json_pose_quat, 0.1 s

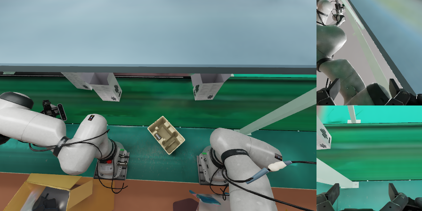R 134 -687 408, 51 -3 -86, -2 -100 2, 89. L 173 627 299, -5 -74 67, 82 35 45, 89. Camera -100 -7 901, 47 5 -88, 5 -100 -4
{"right": {"position": [0.134, -0.687, 0.408], "rotation": [0.013, 0.964, -0.009, 0.266], "gripper": 0.089}, "left": {"position": [0.173, 0.627, 0.299], "rotation": [0.805, 0.370, 0.170, -0.432], "gripper": 0.089}}

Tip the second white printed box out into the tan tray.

{"left": {"position": [0.174, 0.625, 0.296], "rotation": [0.806, 0.409, 0.095, -0.417]}}
